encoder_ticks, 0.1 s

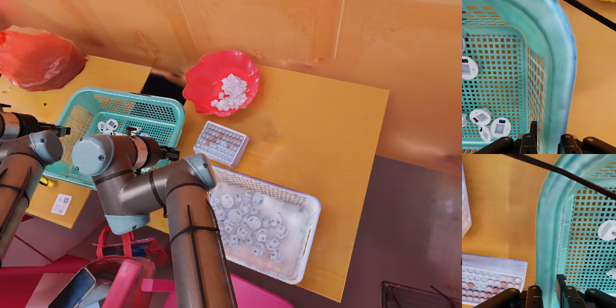R joints 125 -61 82 -132 -104 32, 579 270 93, 42 1 -91, -1 100 0, 20. L joints 119 -68 93 -136 -102 27, 574 634 90, 41 0 -91, -1 100 -1, 22. Camera 331 -132 865, 32 27 -91, 28 -94 -18
3469,1353,2984,550,868,2410,20,3406,1273,3106,495,888,2350,22

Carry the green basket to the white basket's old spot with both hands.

3468,1335,2952,595,868,2409,0,3406,1252,3074,544,889,2349,0
